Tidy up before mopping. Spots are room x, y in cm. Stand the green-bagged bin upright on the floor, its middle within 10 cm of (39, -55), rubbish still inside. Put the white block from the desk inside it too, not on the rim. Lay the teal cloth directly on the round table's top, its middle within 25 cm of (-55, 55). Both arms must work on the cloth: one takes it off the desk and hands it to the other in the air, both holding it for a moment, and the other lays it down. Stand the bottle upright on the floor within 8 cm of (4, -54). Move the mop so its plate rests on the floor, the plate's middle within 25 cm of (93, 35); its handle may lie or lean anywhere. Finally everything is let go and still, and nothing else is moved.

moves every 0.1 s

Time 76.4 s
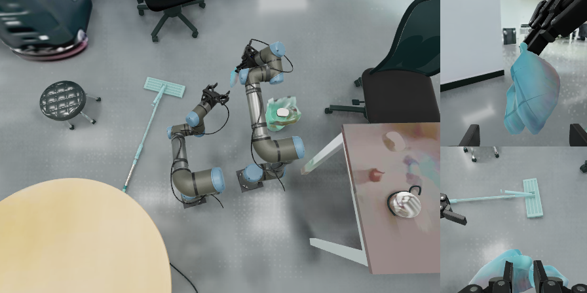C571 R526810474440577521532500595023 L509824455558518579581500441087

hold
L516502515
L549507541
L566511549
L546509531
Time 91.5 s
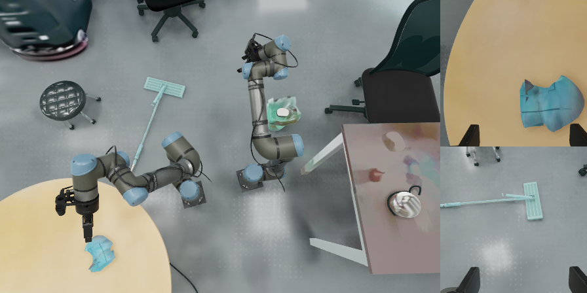C571 R528799473439577520532500595087 L378750244482567428458561567088

L501497503
hold
hold
hold
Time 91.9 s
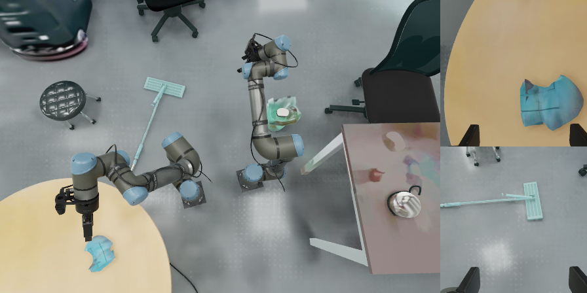C571 R528799473439577520532500595087 L378749244482567428458561567088

hold
hold
hold
hold
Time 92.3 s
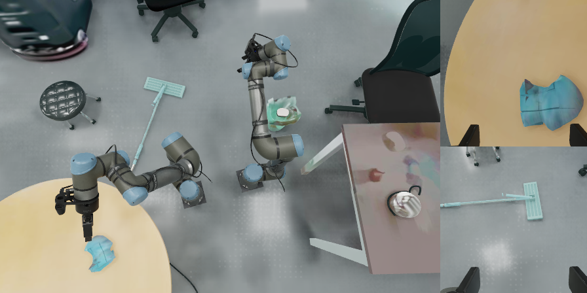C571 R528799473439577520532500595087 L378750244482567428458561567088

hold
hold
hold
hold
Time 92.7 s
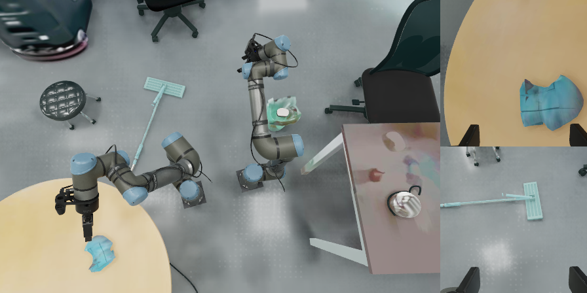C571 R528799473439577520532500595087 L378750244482567428458561567088

done
